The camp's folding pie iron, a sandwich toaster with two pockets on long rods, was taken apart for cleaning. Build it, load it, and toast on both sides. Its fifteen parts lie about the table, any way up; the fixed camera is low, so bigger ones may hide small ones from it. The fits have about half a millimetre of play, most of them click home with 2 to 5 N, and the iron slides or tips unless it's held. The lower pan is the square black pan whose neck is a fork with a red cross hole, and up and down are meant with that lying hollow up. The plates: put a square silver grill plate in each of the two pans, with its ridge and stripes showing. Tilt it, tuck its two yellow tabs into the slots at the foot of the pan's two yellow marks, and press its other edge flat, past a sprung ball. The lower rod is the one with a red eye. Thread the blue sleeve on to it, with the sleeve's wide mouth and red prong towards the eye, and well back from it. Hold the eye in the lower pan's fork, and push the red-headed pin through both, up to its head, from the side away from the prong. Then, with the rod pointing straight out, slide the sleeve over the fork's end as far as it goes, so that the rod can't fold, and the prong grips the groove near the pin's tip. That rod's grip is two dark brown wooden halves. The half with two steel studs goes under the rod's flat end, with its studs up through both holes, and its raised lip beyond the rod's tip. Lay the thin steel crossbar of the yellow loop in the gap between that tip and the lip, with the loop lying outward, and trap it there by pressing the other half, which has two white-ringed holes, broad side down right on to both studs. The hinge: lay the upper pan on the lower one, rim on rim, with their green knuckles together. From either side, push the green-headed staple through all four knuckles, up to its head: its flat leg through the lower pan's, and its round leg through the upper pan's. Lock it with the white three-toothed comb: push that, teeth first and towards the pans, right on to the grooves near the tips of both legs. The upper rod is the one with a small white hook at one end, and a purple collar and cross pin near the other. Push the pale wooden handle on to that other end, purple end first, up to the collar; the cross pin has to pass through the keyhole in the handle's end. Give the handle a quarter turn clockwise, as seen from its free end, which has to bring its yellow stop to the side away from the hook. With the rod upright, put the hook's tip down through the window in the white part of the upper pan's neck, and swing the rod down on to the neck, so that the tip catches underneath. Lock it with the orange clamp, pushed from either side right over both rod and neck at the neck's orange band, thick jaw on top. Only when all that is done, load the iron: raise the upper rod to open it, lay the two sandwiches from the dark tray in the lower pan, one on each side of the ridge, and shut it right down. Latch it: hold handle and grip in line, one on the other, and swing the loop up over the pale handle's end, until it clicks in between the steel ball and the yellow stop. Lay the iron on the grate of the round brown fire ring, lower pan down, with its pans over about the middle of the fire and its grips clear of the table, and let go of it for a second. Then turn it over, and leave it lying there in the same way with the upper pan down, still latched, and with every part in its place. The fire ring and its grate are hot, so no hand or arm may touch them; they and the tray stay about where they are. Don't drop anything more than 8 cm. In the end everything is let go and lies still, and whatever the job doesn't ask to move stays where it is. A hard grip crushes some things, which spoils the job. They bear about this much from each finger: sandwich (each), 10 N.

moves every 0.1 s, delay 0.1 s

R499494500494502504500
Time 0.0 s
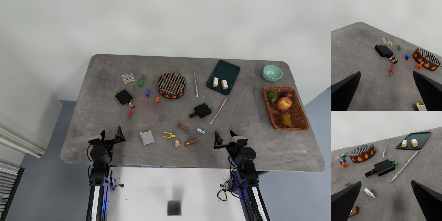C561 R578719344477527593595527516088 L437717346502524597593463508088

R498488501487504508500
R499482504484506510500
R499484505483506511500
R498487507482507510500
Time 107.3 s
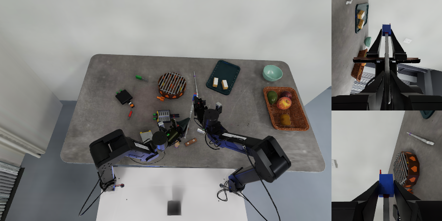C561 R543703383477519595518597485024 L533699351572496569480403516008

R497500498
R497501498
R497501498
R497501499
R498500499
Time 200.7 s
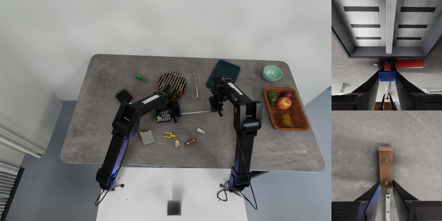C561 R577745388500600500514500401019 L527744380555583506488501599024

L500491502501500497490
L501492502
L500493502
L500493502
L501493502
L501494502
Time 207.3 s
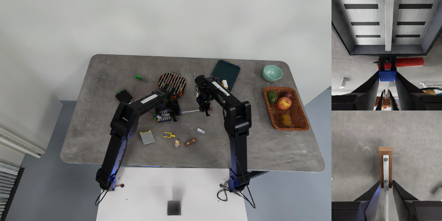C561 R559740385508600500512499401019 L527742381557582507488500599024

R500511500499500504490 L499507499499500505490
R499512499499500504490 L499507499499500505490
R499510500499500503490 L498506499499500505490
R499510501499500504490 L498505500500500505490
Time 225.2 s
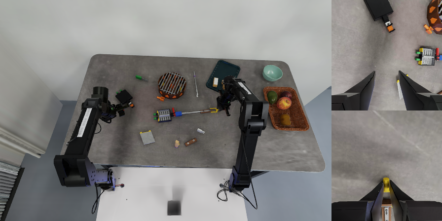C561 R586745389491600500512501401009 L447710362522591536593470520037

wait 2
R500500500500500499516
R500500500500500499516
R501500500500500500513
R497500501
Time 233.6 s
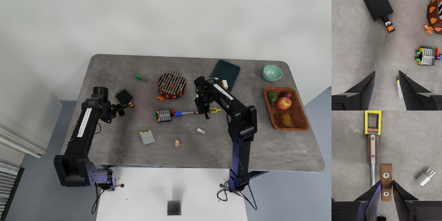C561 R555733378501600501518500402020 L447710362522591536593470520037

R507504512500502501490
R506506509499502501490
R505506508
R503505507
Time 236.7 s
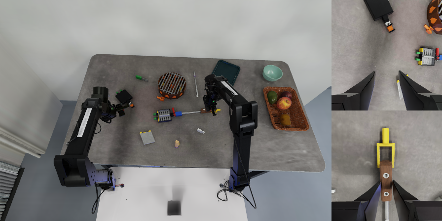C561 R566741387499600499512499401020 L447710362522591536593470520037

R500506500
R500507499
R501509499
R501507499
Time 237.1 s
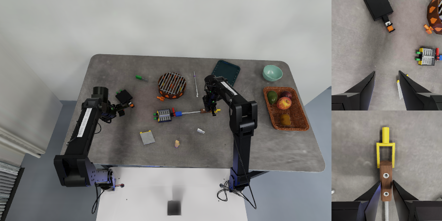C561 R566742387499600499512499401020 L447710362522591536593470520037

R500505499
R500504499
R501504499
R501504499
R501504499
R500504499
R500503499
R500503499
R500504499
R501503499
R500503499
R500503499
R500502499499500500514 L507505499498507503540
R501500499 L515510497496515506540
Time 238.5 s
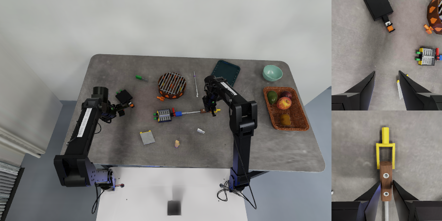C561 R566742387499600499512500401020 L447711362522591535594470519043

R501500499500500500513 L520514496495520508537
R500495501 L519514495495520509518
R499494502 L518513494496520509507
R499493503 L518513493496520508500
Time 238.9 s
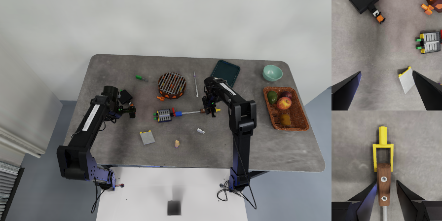C561 R567745386499600498512498401033 L454715361521595525598479498086

R502482502502498501500 L518513493496521508500
R504471501503497501500 L518513493496521508500
R510464496504491502500 L517512492496521508500
R515464491504487502500 L517512491496520508500
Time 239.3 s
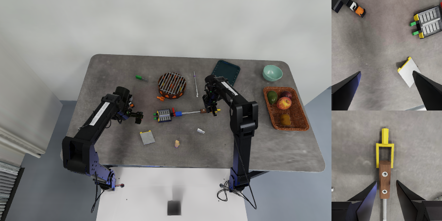C561 R567739386498600500516500401033 L461720358517597516596488473086

R520467487505482502500 L516512490496520508500
R521470485505479502500 L516512490495521508500
R520473484506478501500 L515511490495521508500
R519475483507477501500 L515511489496521508500
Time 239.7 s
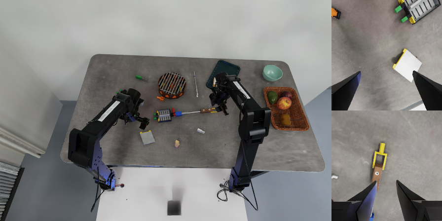C561 R575728381496600505535506407033 L468724355511599508586495450086

R519477482508477500500 L515511488496521507500
R517477483509477500500 L515511488496521507500
R510485491506485500500 L514511487495521507500
R502491499504492501500 L513511486495521508500
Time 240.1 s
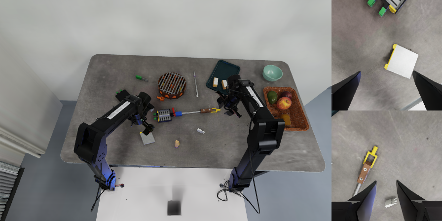C561 R583721374494599511558512419033 L474728351503600502571499429086

R498497502502497501500 L512512486495521508500
R498496502 L510511488496519507500
R498496502 L506508491497513505500
R498496502 L504508493497510503500
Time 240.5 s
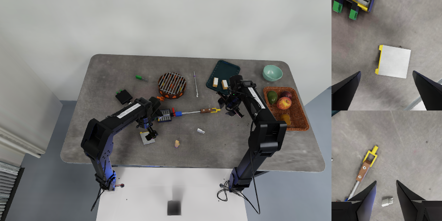C561 R583720373493599512561513422033 L479732347495600498552501414086

R498497502 L503509494497508503500
R499498501 L503509494497507503500
R499498501 L502509494498506503500
L502509494498505502500
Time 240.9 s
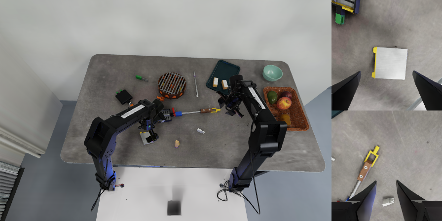C561 R583719374493599513561515422033 L480734345492600496543500410086

L502509494498505502500
L502508494498505502500
L501506495498504502500
L500504497498502501500
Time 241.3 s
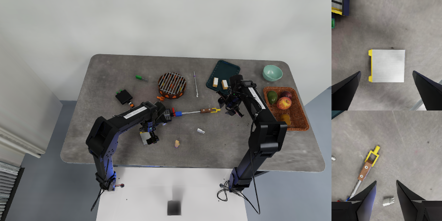C561 R583719374493599513561515422033 L481737344490599496538500408086

L499502498
L499502498
L499502498
L499502498
L499501498
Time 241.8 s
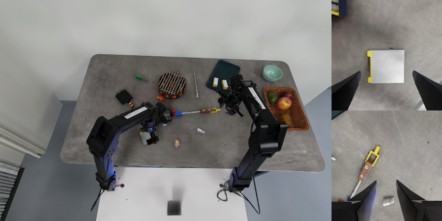C561 R583719374493599513561515422033 L481737344490599496537500407086

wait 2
L499507499
L498512498
L499514499501500500500
L500511500
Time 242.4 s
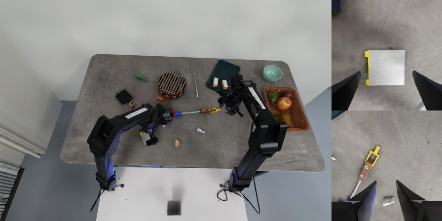C561 R583719374493599513561515422033 L480741343489599495537499407086

L500509501
L500508501
L500505501
L500505501
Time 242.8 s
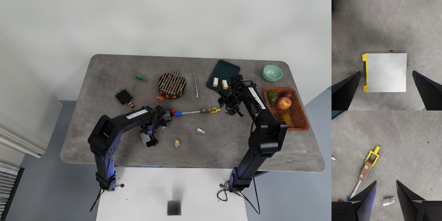C561 R583719374493599513561515422033 L480743343489599496537500407086

L499507500
L499507500
L500503501501500500460
L500501501501500500460
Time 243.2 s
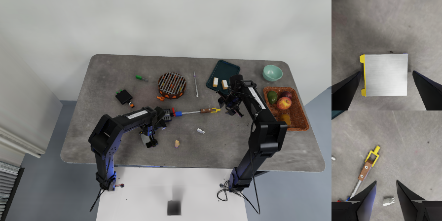C561 R583719374493599513561515422033 L480745343489599495537500407080

L500500500501500500460
L500500500500500500460
L500500500500500500460
L500500500500500500460
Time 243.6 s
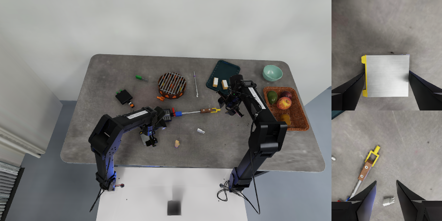C561 R583719374493599513561515422033 L480745343489599496537500407069

hold
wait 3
R486499493497502507486 L505491502501501497490
R473497486494505513486 L510483504502502494490
R477497487495504511491 L510485505502502494490
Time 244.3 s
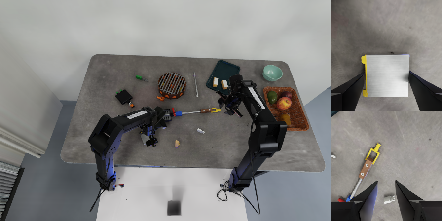C561 R580719373488599511560516421025 L481744343491599497536500407069

R477496486494505511500 L516488506503504491490
R473496483492506513500 L522490508505505487490
R466494478489507516500 L531488513508507482490
R466492476488508517500 L534489515508508480490
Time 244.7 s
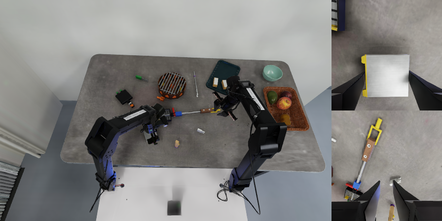C561 R570717368473596505552519417020 L486740346502600502532501405069

R468490476487508516500 L534488514509509480490
R469488477487508516500 L534486514509510480490
R470487476486508515500 L533485514510510481490
R470486476485508515500 L533485514511510481490
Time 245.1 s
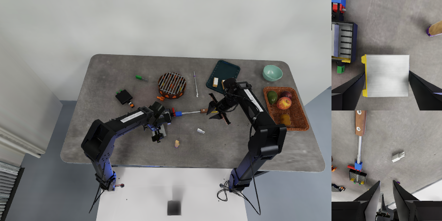C561 R558713360454589496541517410020 L497737350525596510523504403069

R472485476484508514500 L531485513512510481490
R473484476484507514500 L531484513512511481490
R475482476484507513500 L529484511513511481490
R476481477483507513500 L528483510513511482490
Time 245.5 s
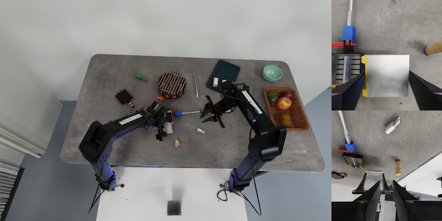C561 R548707352439578486531507405020 L507734354546587517513513402069

R477480478482507512500 L527481509514512482490
R478479478481507512500 L526478508515512482490
R478479478481506512500 L523477506515512483490
R479480479481506511500 L522475505515511483490
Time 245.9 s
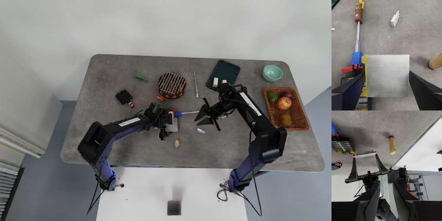C561 R538699344425562476523490403020 L516730356566572522502528404069

R476486480483505509500 L520474503516511484490
R474492480485504507500 L519473501516512484490
R483496488491503505500 L517472499517512484490
R493498497495502502500 L515471497517512485490
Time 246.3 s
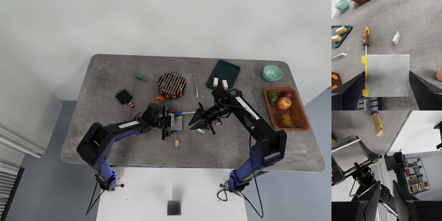C561 R530696337419551470521478405020 L521724356578557524496542409069

L512471495517511485490
L511470494518511485490
L509470492518511486490
L507470490519511487490
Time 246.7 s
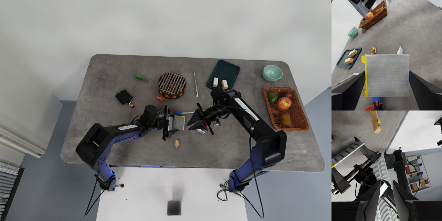C561 R530696337419550470520477405020 L525716354590538521493561421069

L505471489519511487490
L504472488519511487490
L503472486519511487490
L501474484519510488490
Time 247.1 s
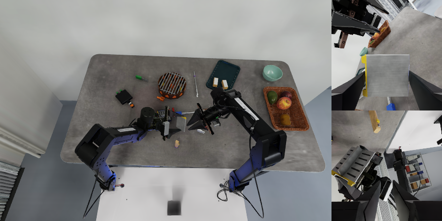C561 R530695337418549470520476405020 L526709350596523516493576435069

L499476483519510489490
L498476482520510489490
L496477482519509489490
L496481484517507491490
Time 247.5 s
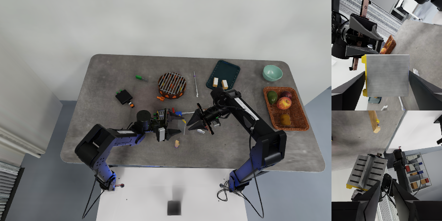C561 R530695337418549470520475405020 L526702344599507508497588453069

L496485487514506493490
L498490492508504495490
L498492493506503496490
L498493494506502497490
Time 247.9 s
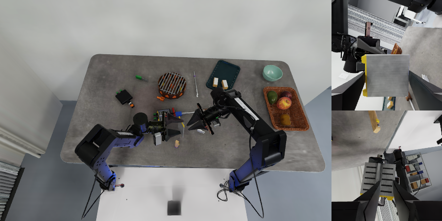C561 R530695337418549470520475405020 L524698339600499502501594467069

L497493493506503497490
L497492493507503496490
L497492493507503496490
L498493493507502496490
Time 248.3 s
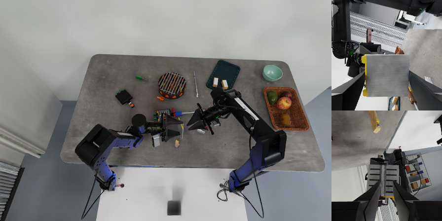C561 R530695337418549470520475405020 L524696337600496498503596473069

L498495495505501498490
L499496497503501499490
L500497499
L500498499
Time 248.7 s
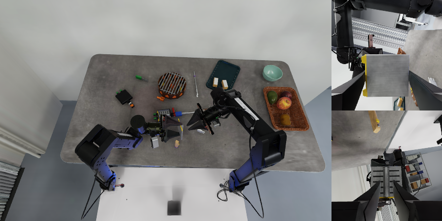C561 R530695337418549470520475405020 L523695335600494496505597478069

L500497500
L500497500
L500498500
hold
hold
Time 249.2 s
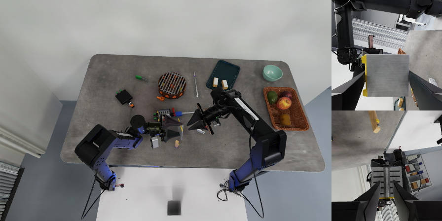C561 R530695337418549470520475405020 L523695335600494496505597478069

hold
R495502497501501500500
R490504496
R488504496
R490504499502501501500
R492504499
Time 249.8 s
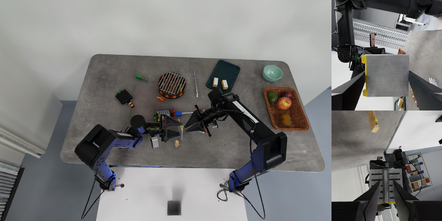C561 R526697335418549471519475405020 L523695335600494496505598478069

R492502499
R494501499
R494501499
R494503499
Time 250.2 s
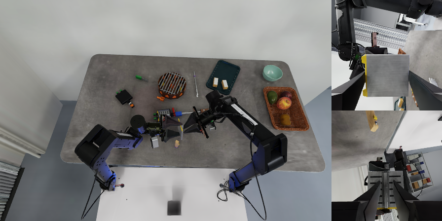C561 R524698334418549471519475405020 L523695335600494496505597478069

R495502500
R497501501501501500480
R499500501502501500480
R499500501502500500491
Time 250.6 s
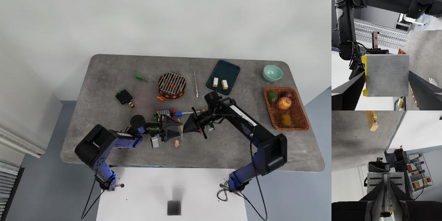C561 R523699334417549472518475405007 L523695335600494496505597478069

hold
hold
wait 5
L500500500499500500515
L500500500499500500515
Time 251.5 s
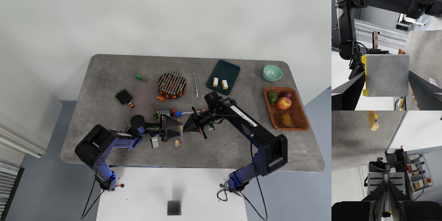C561 R523699334417549472518476405005 L523695335600494495505597478069

L500500500499500500513
hold
hold
hold
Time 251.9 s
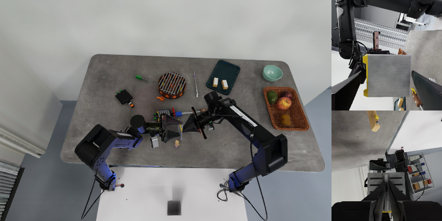C561 R523699334418550472518477404005 L523695335600494496505597478082

hold
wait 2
L494501500
L488501500
R507501504508499500497 L484501501
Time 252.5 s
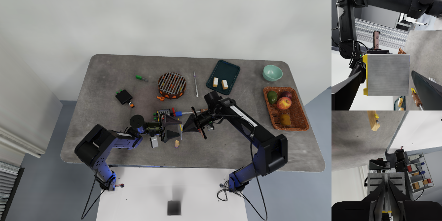C561 R523699334418549472518477404005 L522695335600494496505597478082

R515502508516498499497 L484501500
R520503510522497498497 L488503511500498501500
R521505510523496497497 L492504521499495502500
R519505508521495496497 L498505532498492504500
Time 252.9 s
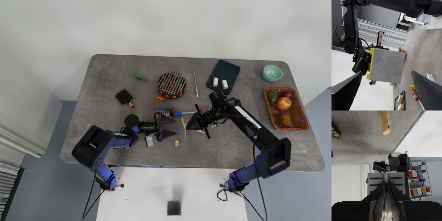C561 R528699337418554480520495402005 L517695338600494497506597478082

R518505507519495496497 L501508538497491505500
R515504506516496496497 L502508537497491505500
R514504506515497496497 L501510537497491506505
R515504506514497495497 L501510538497491507505
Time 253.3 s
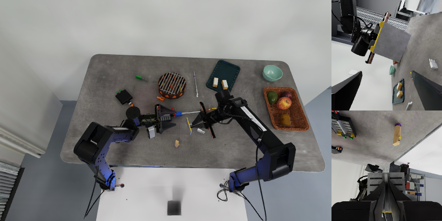C561 R534699340421560488526515404005 L517696350600498507503597476083

R516504506515496495497 L501511541497490507500
R511503504510497496497 L501510527498493505500
R511502504511497496497 L499510528498493506500
R514503505512497495497 L498510533498492507500
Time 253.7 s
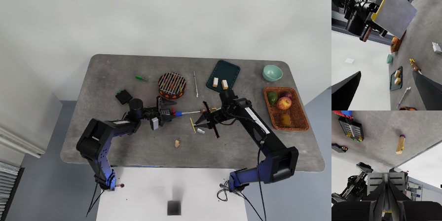C561 R538700342423564494530527409005 L518698363598505517500596473086

R516503505515496495497 L497512541497490509500
R511504503510497496497 L497512527497493507500
R511503503510497495497 L495513526497493507500
R514503504512496494497 L494513532497493508500
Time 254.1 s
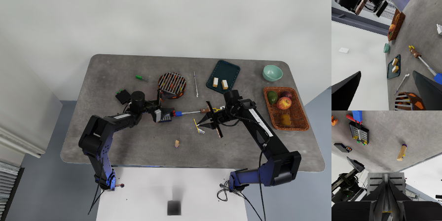C561 R542700343426567500535538414005 L517700374595514527495595470086

R517503505514495493497 L492514540497491510500
R512504504510497495497 L494513526498494508500
R506503502505498497497 L492515524497494509500
R502502501503499498497 L489515530497493510500
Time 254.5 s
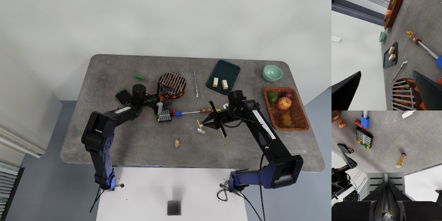C561 R547701344429571505540546421005 L515703386591523534488594467086

R502502501 L485516536497491512500
R502502502 L482519534496491514500
R502502502 L480520533495492515500
R501501502 L481519528495493513500
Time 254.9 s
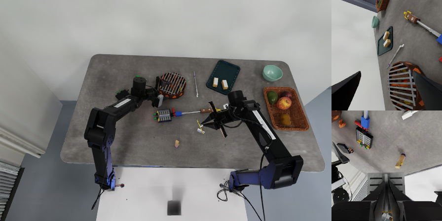C561 R547701344430571505541546421005 L510707399582537543479590462086

L478521525494494514500
L475522524494494515500
L477520520494495514500
L475523517494496515500
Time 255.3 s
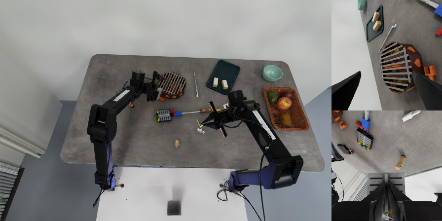C561 R547701345430572506541547422005 L502712409571552547469583455086

L472524516493497516500
L474522513494497514500
L472523509492497514500
L470524508492498515500
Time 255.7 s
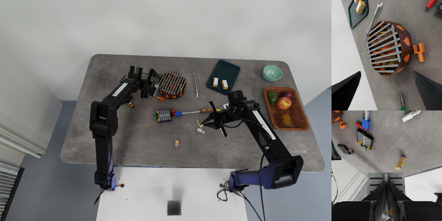C561 R547701345430572506541547422005 L492718415558567547458574447086

L473522506493499513500
L470522503491500514500
L467522501490500516500
L472520499491500513500
